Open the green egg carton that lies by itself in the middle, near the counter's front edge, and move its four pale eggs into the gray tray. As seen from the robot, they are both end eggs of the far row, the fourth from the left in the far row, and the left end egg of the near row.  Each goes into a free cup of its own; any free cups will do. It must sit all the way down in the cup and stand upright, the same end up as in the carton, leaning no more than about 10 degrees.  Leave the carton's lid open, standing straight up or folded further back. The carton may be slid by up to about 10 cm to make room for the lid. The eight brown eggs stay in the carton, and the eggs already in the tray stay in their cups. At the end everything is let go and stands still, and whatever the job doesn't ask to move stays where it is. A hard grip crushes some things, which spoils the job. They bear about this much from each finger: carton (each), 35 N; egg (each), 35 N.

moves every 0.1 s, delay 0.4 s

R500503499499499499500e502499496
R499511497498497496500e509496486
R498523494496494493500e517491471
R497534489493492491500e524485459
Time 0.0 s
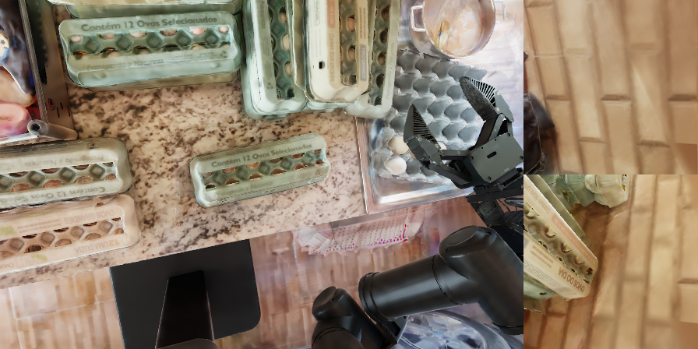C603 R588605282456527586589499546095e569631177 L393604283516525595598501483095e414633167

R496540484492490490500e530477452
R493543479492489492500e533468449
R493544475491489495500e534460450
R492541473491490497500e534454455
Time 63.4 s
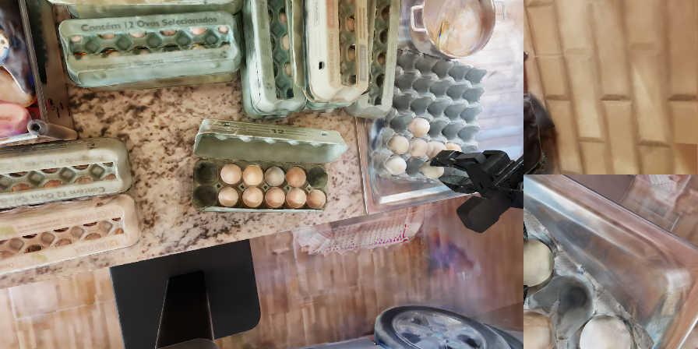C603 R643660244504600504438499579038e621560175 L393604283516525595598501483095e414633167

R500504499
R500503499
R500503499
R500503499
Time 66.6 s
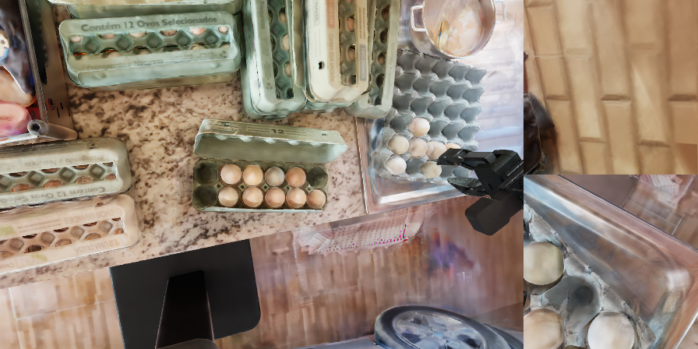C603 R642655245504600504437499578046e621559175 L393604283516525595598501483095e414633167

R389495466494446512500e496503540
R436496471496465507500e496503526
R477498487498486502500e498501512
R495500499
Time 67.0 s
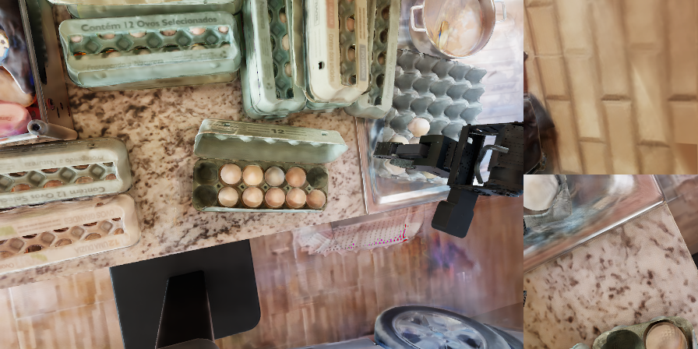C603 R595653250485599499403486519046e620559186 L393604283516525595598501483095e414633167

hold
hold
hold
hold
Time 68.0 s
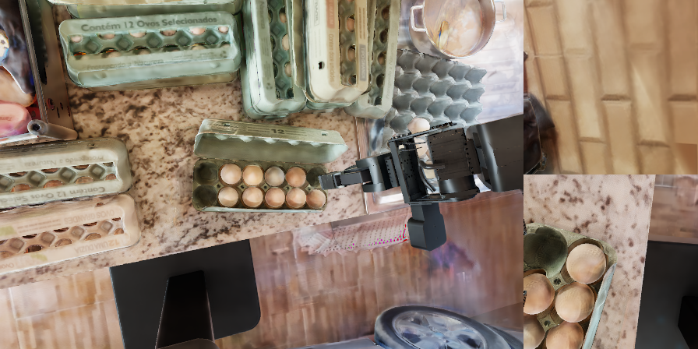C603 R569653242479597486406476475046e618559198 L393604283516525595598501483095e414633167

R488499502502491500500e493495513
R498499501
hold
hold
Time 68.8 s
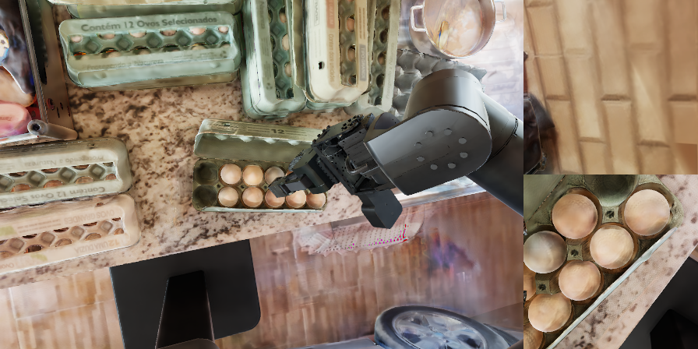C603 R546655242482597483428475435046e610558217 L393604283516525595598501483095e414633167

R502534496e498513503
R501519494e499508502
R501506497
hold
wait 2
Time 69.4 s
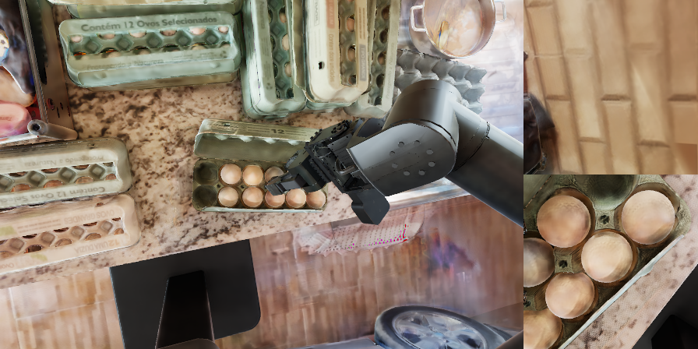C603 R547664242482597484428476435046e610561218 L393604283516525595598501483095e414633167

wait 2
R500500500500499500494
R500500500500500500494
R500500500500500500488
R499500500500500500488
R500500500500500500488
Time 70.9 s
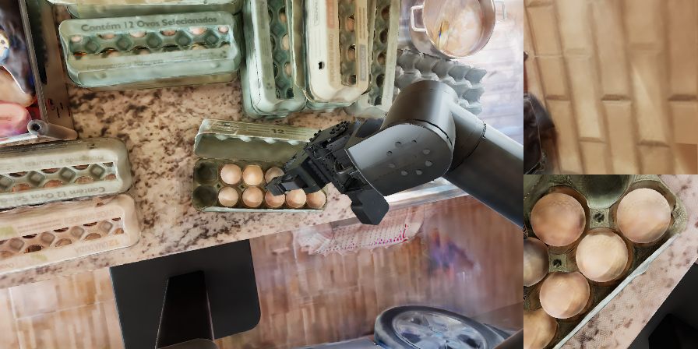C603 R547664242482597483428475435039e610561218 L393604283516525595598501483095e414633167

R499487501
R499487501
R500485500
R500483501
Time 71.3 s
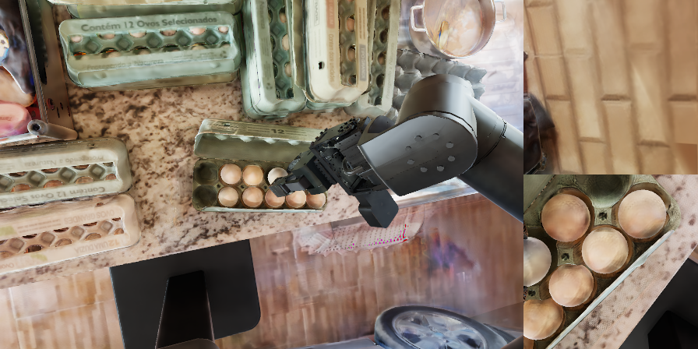C603 R547658242482597483428475435039e611560217 L393604283516525595598501483095e414633167

R499483501
R499484501
R500484501
R500487501
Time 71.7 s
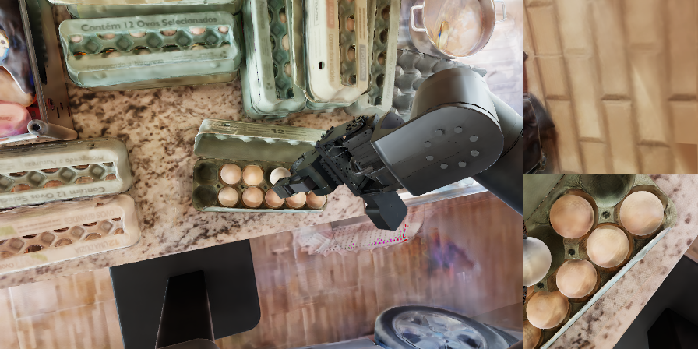C603 R547653242482597483428475435039e611558216 L393604283516525595598501483095e414633167

R500493502
R500498501
hold
hold
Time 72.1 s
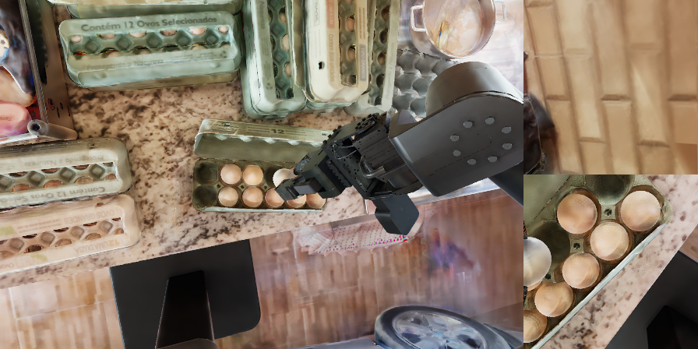C603 R547647242482597483428475435039e611557215 L393604283516525595598501483095e414633167

R499499501501504501500e503501494
R499499505502515504500e510505479
R504499508501530506500e516509459
R519500509500543505500e519510442
R539501505496550501500e516506431
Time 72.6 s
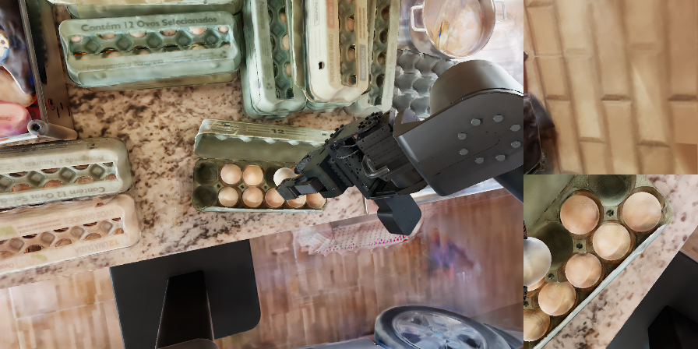C603 R547646242482597484427476436039e612557214 L393604283516525595598501483095e414633167

R557502494492552498500e510502428
R562502484490549496500e504498431
R555502475489540496500e499495444
R535501479491524498500e497496465
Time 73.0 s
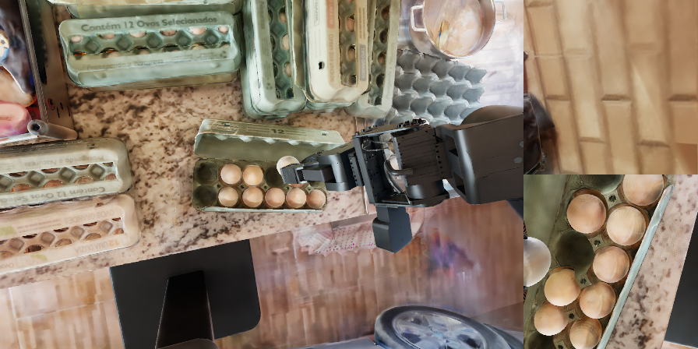C603 R551645247471596498407471477039e618559198 L393604283516525595598501483095e414633167

R514500489496509499500e498498486
R502500498
hold
hold
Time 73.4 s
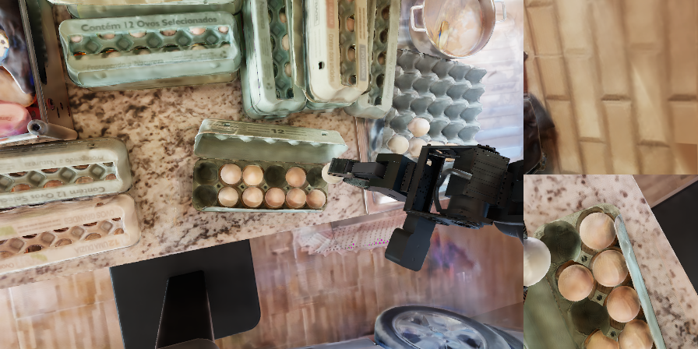C603 R573646243477597501411478540039e621559174 L393604283516525595598501483095e414633167

hold
R503500502501502500500e500500497
R514499508502510499500e499501492
R529498516503519498500e497502484
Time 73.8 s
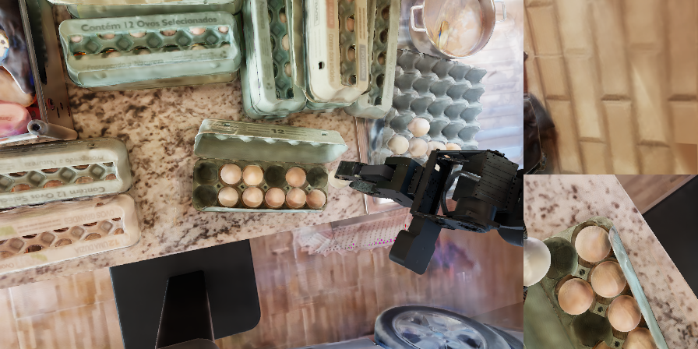C603 R575646241478597501413480544039e620559171 L393604283516525595598501483095e414633167

R543497519503527497500e496504479
R556496518504534497500e494506474
R564495513505537498500e492507470
R569496504504538498500e490509470
R568497494503538499500e489511471
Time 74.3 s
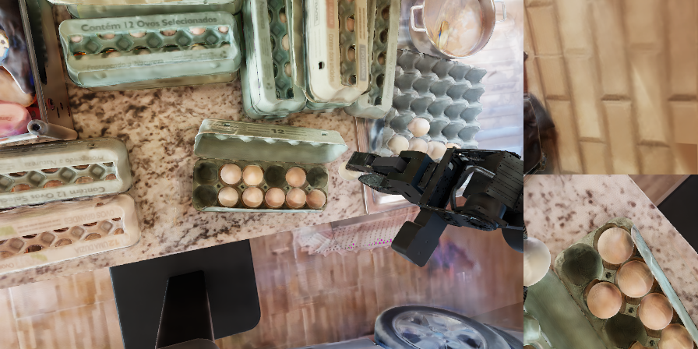C603 R583645246481598508422480560039e620559167 L393604283516525595598501483095e414633167

R561499487502535501500e489511474
R551501483502530501500e490510478
R538502484502523501500e491508483
R521501488501514501500e494506490
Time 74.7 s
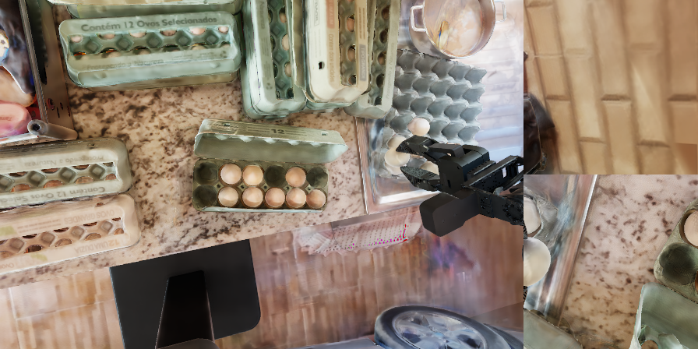C603 R610644251493598521463478590039e617562156 L393604283516525595598501483095e414633167

R508500495500506501500e498503496
hold
hold
hold
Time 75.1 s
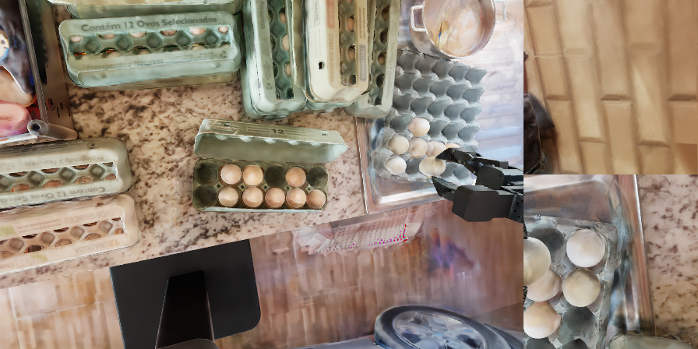C603 R629644246501597524500476597039e614565148 L393604283516525595598501483095e414633167

hold
R500507500
R500513500
R500515500
R500514500
R501513500
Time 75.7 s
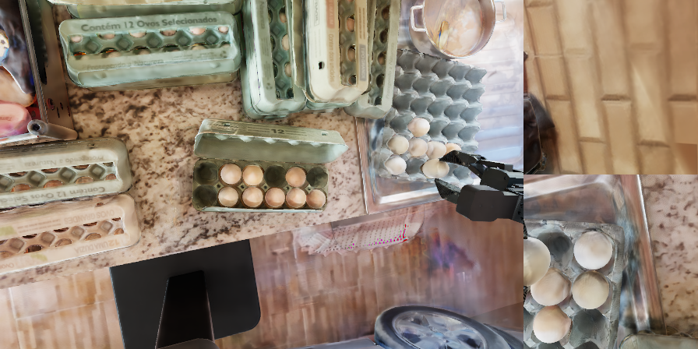C603 R630645246501597524504476597039e613566147 L393604283516525595598501483095e414633167

R501512500501500500500
R500511500
R500510499
R501509500
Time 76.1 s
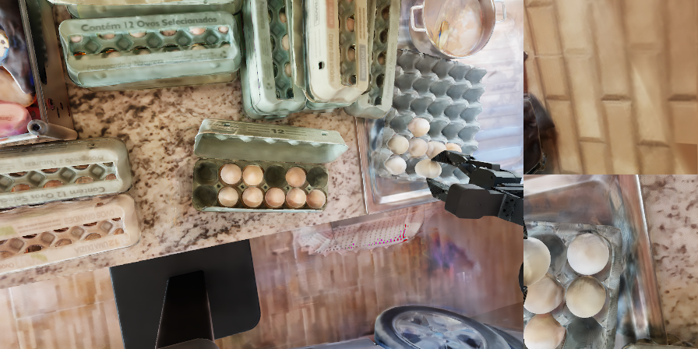C603 R630650246501597524504476597039e614567148 L393604283516525595598501483095e414633167

R501508501
R500508500
R500507500
R501506500
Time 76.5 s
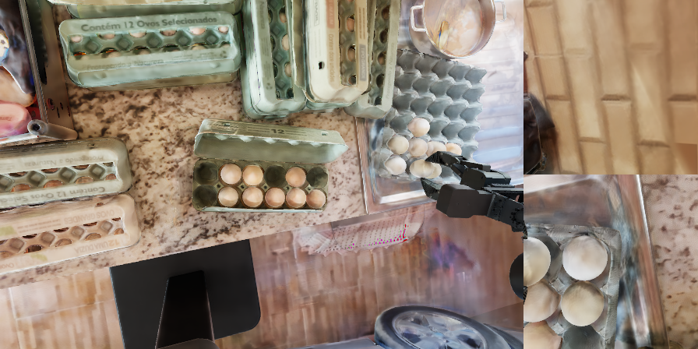C603 R630655245500597525504475597039e614567148 L393604283516525595598501483095e414633167

R501505501
R501505500
R500505500
R501504500
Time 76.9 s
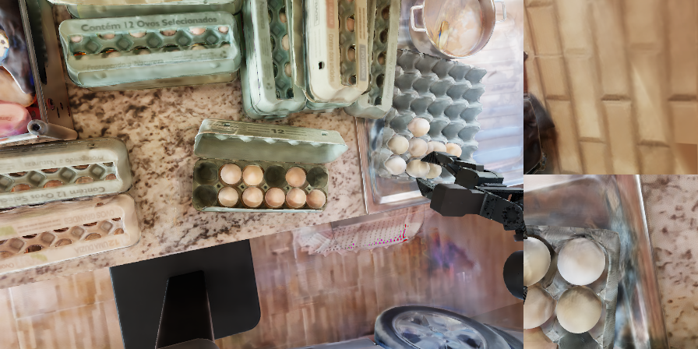C603 R630658245500597525504475597039e614568149 L393604283516525595598501483095e414633167

R501504501
R501504501
R500505500
R501505500
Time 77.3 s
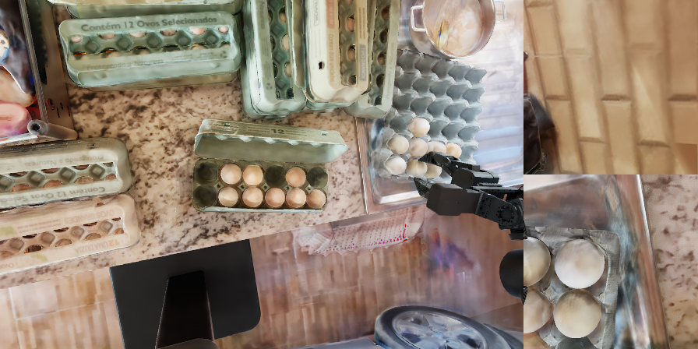C603 R630660245500597525504475597039e614568150 L393604283516525595598501483095e414633167

R501504500501500500500
R500505500
R500505499
R500505499
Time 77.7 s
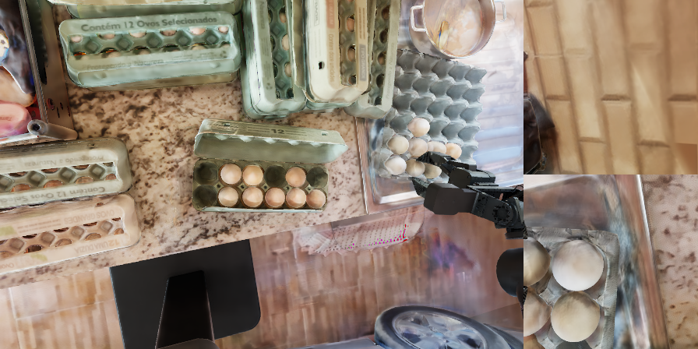C603 R630661246500597525504475597039e614568150 L393604283516525595598501483095e414633167

R500504499
R500503499
R500503499
R499503499
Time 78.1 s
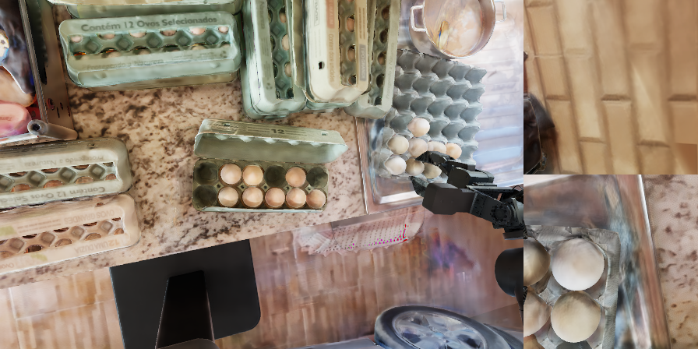C603 R630662246500596526504474596039e614568150 L393604283516525595598501483095e414633167

R499503499
R500502499
R500502499
R499502499
R499502499
R500502499
R500502499
R499502499
R500501500500500500514
R500500500500500500507
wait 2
R500493500
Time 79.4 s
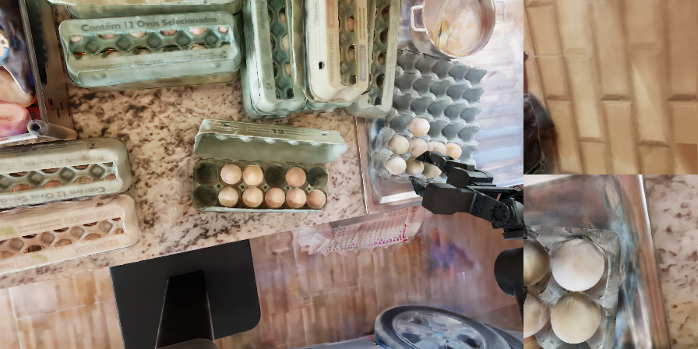C603 R630663246500596526504474596040e615568150 L393604283516525595598501483095e414633167

R500487500
R499485501
R499486500
R499485500
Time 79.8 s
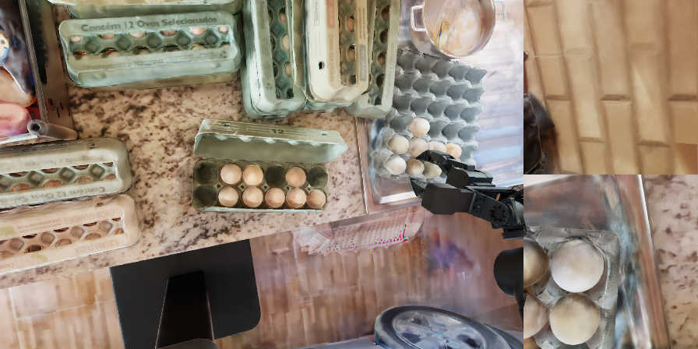C603 R630662246500597526504474596046e614568150 L393604283516525595598501483095e414633167

R499487499
R499494500
hold
hold
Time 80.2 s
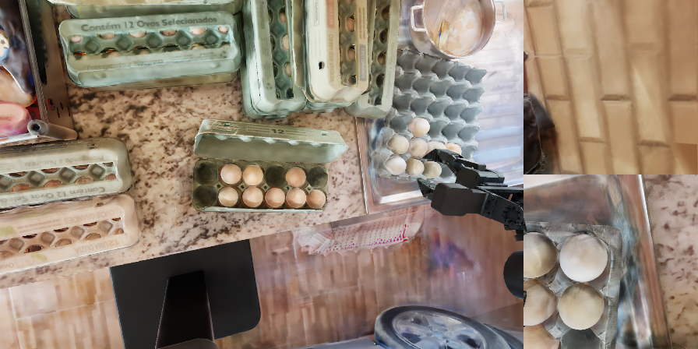C603 R630656246501597526504474596046e614568149 L393604283516525595598501483095e414633167

hold
R501494499500500500540
R502488500500500500540
R504486501500500500540
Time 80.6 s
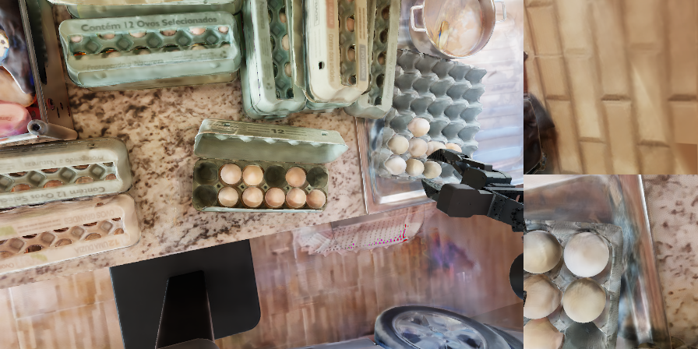C603 R630654246501596526504474596046e614567148 L393604283516525595598501483095e414633167

R504486501500500500522
R506486500500500500511
R506486500
R506486500
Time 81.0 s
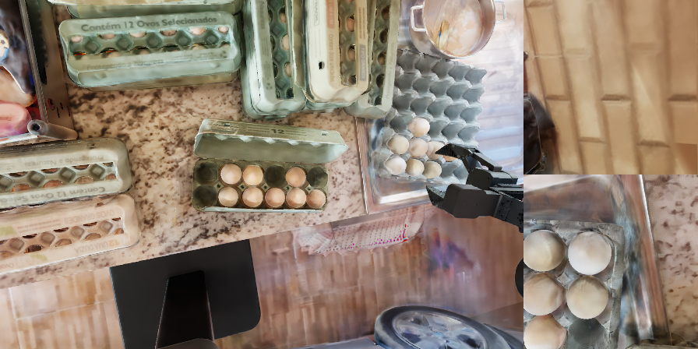C603 R631651246500597526504474596078e614567148 L393604283516525595598501483095e414633167

R505487500
R505487500
R506486499
R506485500
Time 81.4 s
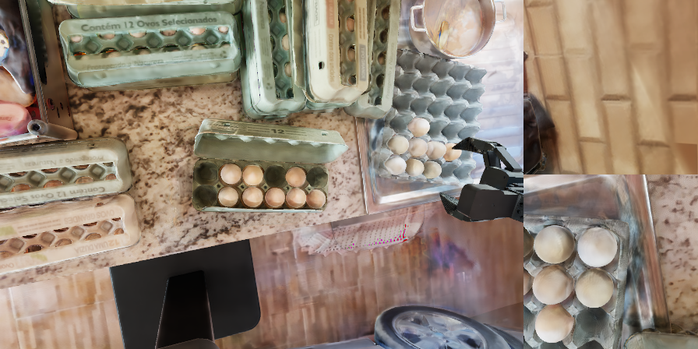C603 R632645246500597526504474596095e614566148 L393604283516525595598501483095e414633167

R506486500
R505486500
R505486500
R506486501
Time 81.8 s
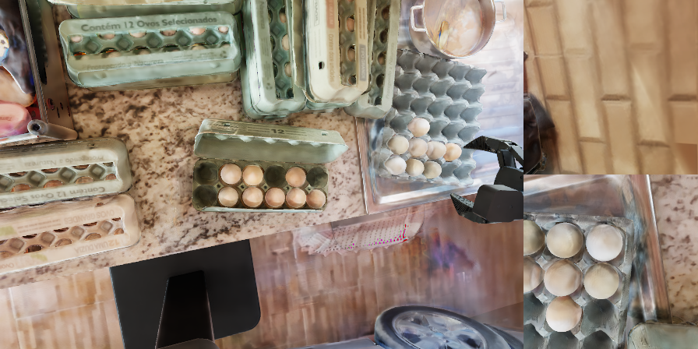C603 R634640247500597526504474597095e614566147 L393604283516525595598501483095e414633167

R505487501
R503492501
R502497500
hold
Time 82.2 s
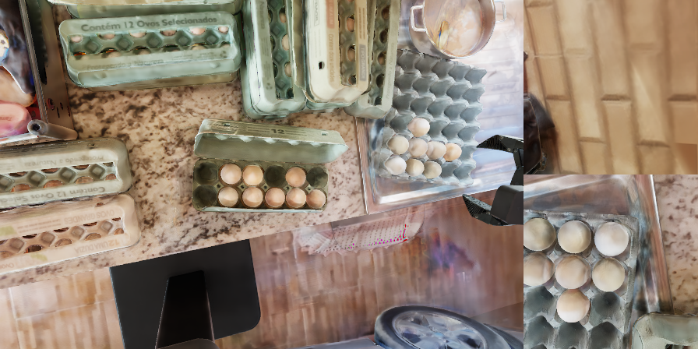C603 R635634247500597526504474597095e614565147 L393604283516525595598501483095e414633167

hold
hold
hold
hold
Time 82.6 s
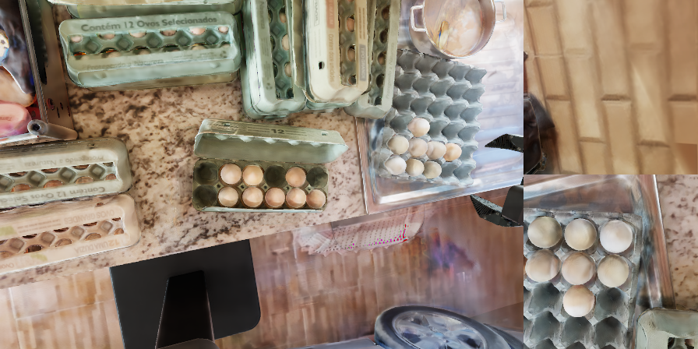C603 R636632247500597526504474596095e614565148 L393604283516525595598501483095e414633167

hold
hold
hold
hold
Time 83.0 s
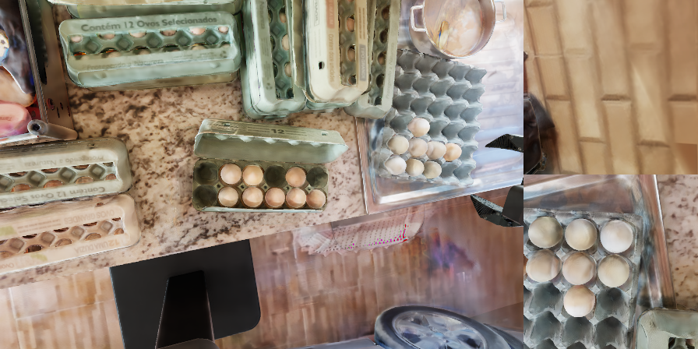C603 R636632247500597526504474596095e614565148 L393604283516525595598501483095e414633167

hold
hold
hold
hold
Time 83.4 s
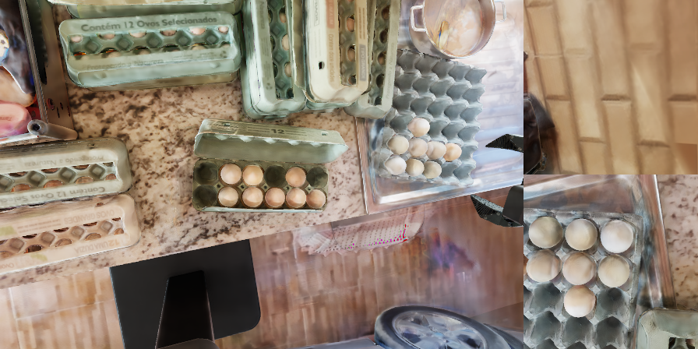C603 R636632247500597526504474596095e614565148 L393604283516525595598501483095e414633167

done
